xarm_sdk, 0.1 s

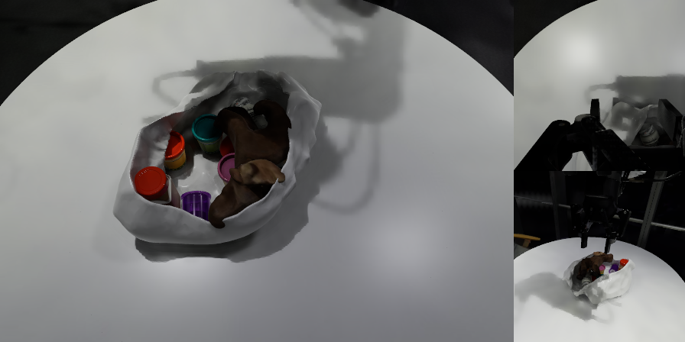R 497 -76 305, -21 -6 -98, -9 100 -4, 56. Camera 1008 52 563, -46 0 -89, -1 100 0
arm.set_servo_cartesian([496.9, -76.4, 305.5, -177.6, -12.3, -175.5])
arm.set_gripper_position(570)

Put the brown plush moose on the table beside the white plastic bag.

arm.set_servo_cartesian([544.3, -53.0, 294.6, -179.5, -9.9, -168.9])
arm.set_gripper_position(578)
